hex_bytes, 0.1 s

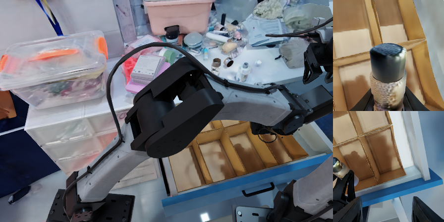R 364 388 375, 5 99 9, 100 -5 -6, 50. L 270 530 349, 19 80 57, 97 -23 0, 26. Camera 567, -4 80 59, 100 5 0

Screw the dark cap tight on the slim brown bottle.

8008008008008005F07CD7B180C80584072D7BFD87
